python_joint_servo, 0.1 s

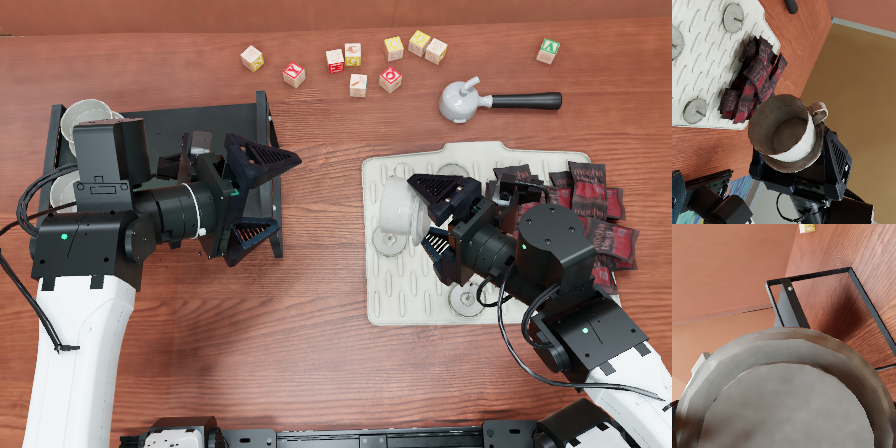R joints 26 55 36 -1 -21 89, 280 -55 253, 65 69 -32, -31 -15 -94, 93. L joints 0 71 71 -54 54 -55, 282 114 314, 34 -81 -47, 39 -33 86, 100. Camera 25 36 895, 35 2 -94, -3 -100 -3
right.servo_j([0.453, 0.958, 0.621, -0.018, -0.367, 1.561])
right.gripper.move(0.093)
left.servo_j([0.002, 1.243, 1.242, -0.938, 0.945, -0.965])
left.gripper.move(0.100)

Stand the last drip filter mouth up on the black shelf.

right.servo_j([0.450, 0.908, 0.575, 0.092, -0.476, 1.614])
right.gripper.move(0.052)
left.servo_j([-0.066, 1.170, 1.109, -0.779, 1.011, -1.221])
